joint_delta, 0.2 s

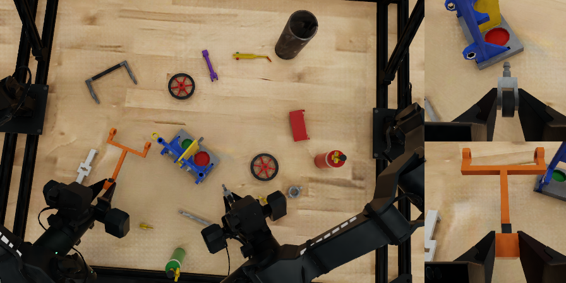R joints -56 122 84 -82 -39 -143, 179 -209 80, -68 30 -67, 30 95 12, 18. L joints 44 132 100 -63 47 108, 190 64 67, -58 -45 -68, -49 86 -15, 16. Camera 148 21 756, -12 -1 -99, -7 100 0

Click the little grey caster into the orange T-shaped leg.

R460429445532453467482 L496475500587568426484
